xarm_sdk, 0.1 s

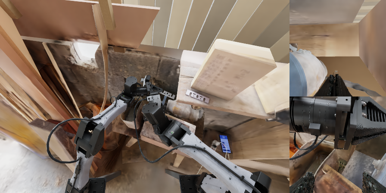R 372 -46 238, 81 15 -57, 17 -99 -1, 50. L 480 -113 215, 11 -99 -7, -6 -7 100, 4. Camera 110 -3 785, 50 -2 -87, -2 -100 1
right.set_servo_cartesian([372.3, -45.7, 237.6, -179.1, -55.3, 9.1])
right.set_gripper_position(450)
left.set_servo_cartesian([479.9, -113.3, 215.4, 93.9, -3.6, 5.9])
left.set_gripper_position(39)

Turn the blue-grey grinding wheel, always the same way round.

right.set_servo_cartesian([385.9, -73.0, 222.9, -181.6, -53.7, -5.8])
right.set_gripper_position(451)
left.set_servo_cartesian([506.1, -130.2, 204.4, 90.5, 0.3, 8.6])
left.set_gripper_position(0)
